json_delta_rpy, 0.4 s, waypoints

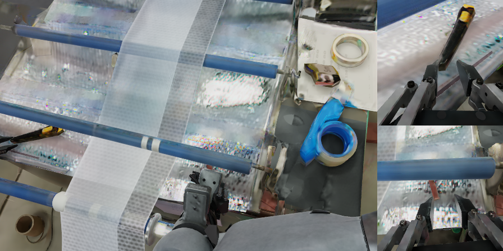R 386 -87 73, 63 1 -78, 0 -100 -1, 35. L 423 514 11, 58 -54 -61, -68 -73 0, 28. Camera 196 -168 822, 39 20 -90, 19 -97 -13

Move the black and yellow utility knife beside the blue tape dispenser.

{"right": {"position": {"x": 12.2, "y": 12.3, "z": -29.2}, "rotation": {"roll": -0.6, "pitch": -5.9, "yaw": 8.6}, "grip": 0.40}, "left": {"position": {"x": 0.2, "y": -0.2, "z": 0.0}, "grip": 0.31}}
